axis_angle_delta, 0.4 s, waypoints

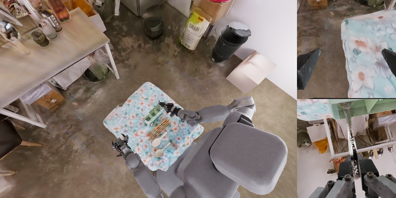R 458 -207 218, 93 10 -36, -6 99 11, 12. L 535 228 151, 80 -9 -59, -14 -99 -4, 88. Camera 216 200 1392, 26 -29 -92, -74 -67 0

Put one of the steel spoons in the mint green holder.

right position: 0.3 0.0 -2.9; rotation: 0.14 -0.96 0.24 0.4; gripper: 0.0
